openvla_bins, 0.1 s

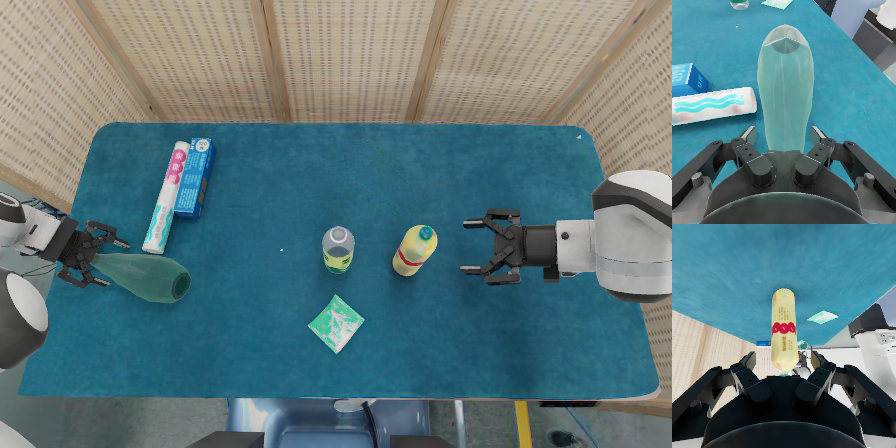R 256 44 738, -85 4 53, -18 92 -36, 85. L -519 95 884, 58 45 68, -29 89 -35, 85. Camera 890, 0 -36 -93

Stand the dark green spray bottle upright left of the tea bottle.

128 128 128 128 128 128 255 128 128 128 128 128 128 255
